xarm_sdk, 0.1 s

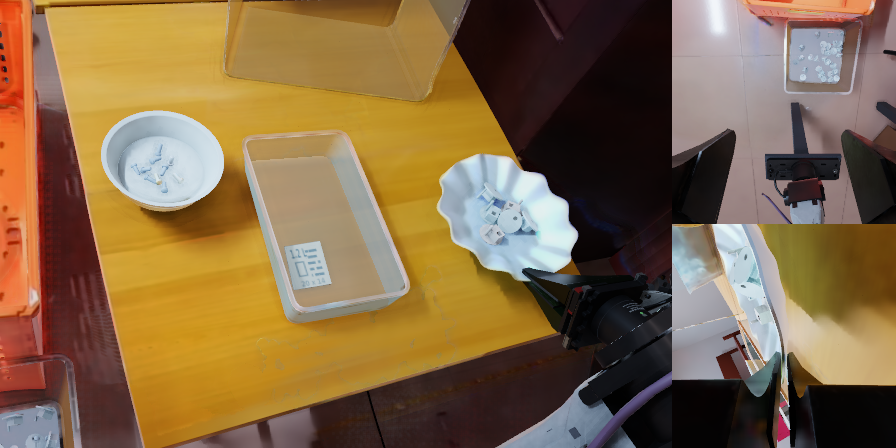R 227 -536 64, 86 0 -51, -51 4 -86, 5. L 270 274 310, 47 -1 -88, -1 -100 0, 87. Camera -6 7 704, 43 -40 -81, -30 -91 29
right.set_servo_cartesian([227.3, -536.2, 64.0, -120.6, 2.0, -91.2])
right.set_gripper_position(48)
left.set_servo_cartesian([269.6, 274.2, 309.5, 179.7, -27.9, -0.3])
left.set_gripper_position(850)

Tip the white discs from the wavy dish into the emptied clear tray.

right.set_servo_cartesian([228.7, -539.0, 81.9, -118.9, 0.4, -90.7])
right.set_gripper_position(0)
left.set_servo_cartesian([269.5, 274.1, 309.6, 179.7, -27.9, -0.3])
